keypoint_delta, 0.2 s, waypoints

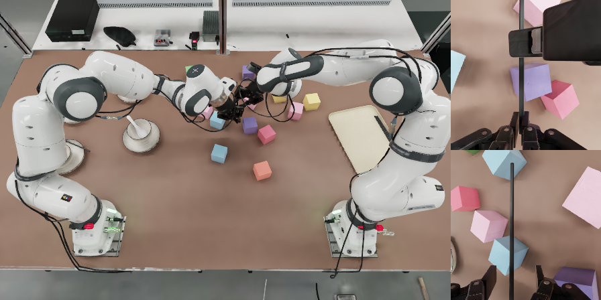R 71 983 746, -55 83 -1, 83 55 2, 50. L 58 988 656, 46 89 0, 89 -46 0, 5. Camera 1119, 0 89 45, 100 0 0

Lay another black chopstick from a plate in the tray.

R491506503497498503505502501 L498501501495502502504497502
